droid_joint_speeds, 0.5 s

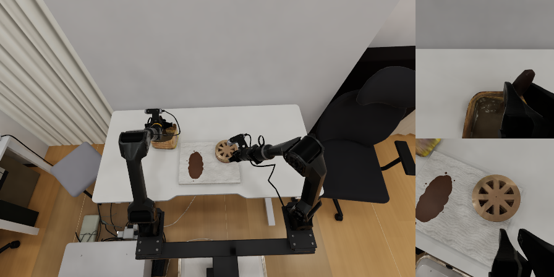R joints 39 106 -42 78 -7 -65, 305 -92 161, 43 22 -87, 41 -91 -3, 22. L joints 0 128 -68 -3 -21 3, 537 309 147, 78 0 -63, 0 -100 0, 20. Camera -189 45 1166, 51 1 -86, -3 -100 -3

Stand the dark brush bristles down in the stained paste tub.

[0.00, 0.00, 0.00, 0.00, 0.00, 0.00, 0.79, 0.00, 0.09, -0.10, 0.00, 0.00, 0.00, 1.00]
